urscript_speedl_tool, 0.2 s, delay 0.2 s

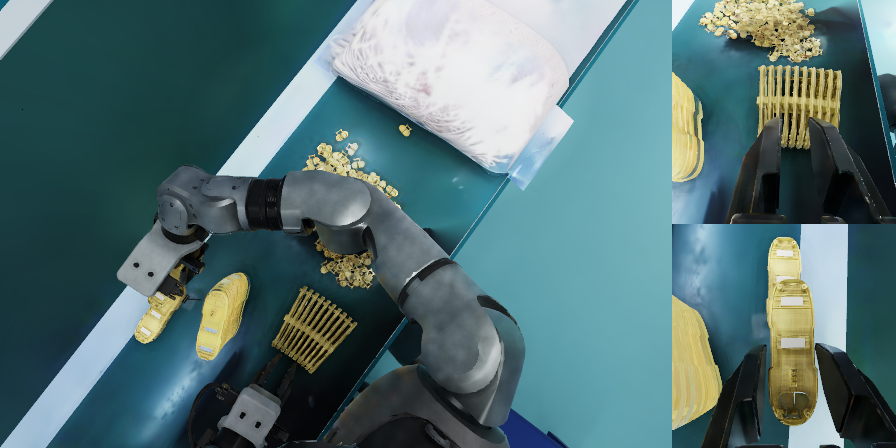R -228 700 20, -33 80 -50, -84 -1 55, 32. L -70 687 -106, 46 51 73, 85 0 -53, 17. Camera 759, 0 99 13, 100 0 0

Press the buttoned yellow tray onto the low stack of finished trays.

speedl(in_tool([0.051, -0.004, 0.042, 0.00, -0.11, 0.02]), a=5) # right
rq_move(191) # right
speedl(in_tool([0.000, 0.000, 0.000, 0.00, 0.00, 0.00]), a=5) # left
rq_move(201) # left
